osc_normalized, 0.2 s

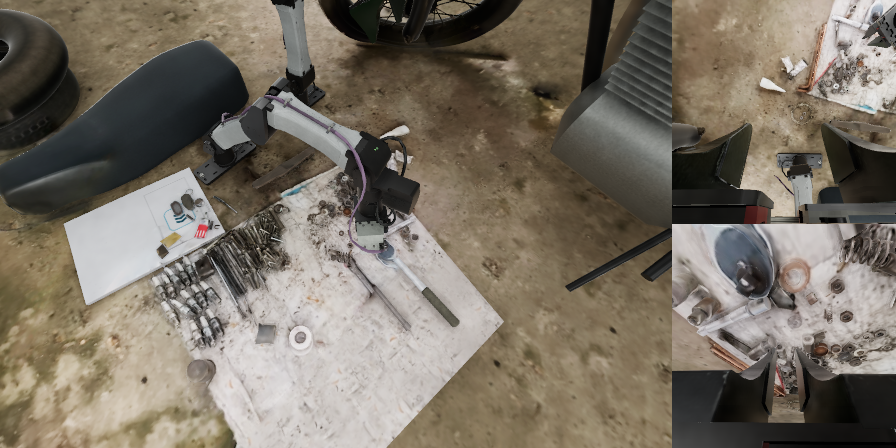R 474 -45 55, 13 -2 -99, -72 -69 -8, 23. L 281 209 362, 61 4 -79, 0 -100 -5, 87. Camera 667 -390 772, -30 34 -89, 74 67 0

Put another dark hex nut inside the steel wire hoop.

[0.039, -0.342, -0.043, -0.016, 0.025, -0.019, 0.49, 0.000, 0.000, 0.000, 0.000, 0.000, 0.000, -1.00]
